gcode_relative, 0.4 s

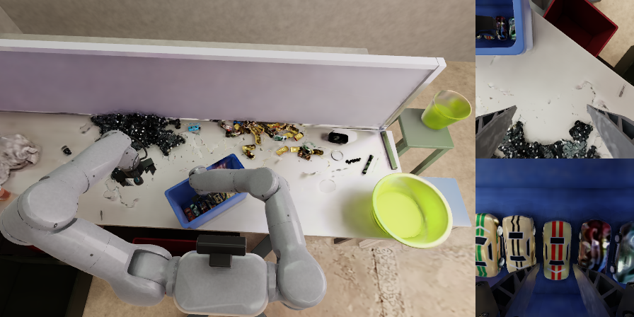R 354 113 23, 0 1 -100, -58 82 0, 39. L 351 357 261, 0 0 -100, -57 82 0, 82. Camera -13 -34 1224, 44 1 -90, 5 -100 1

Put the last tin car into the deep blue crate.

T1 G91 G1 X-0.4 Y-0.1 Z45.1 A0.0 B0.0 C0.0 S37.3
T2 G91 G1 X0.0 Y0.0 Z0.0 A0.0 B0.0 C0.0 S82.6
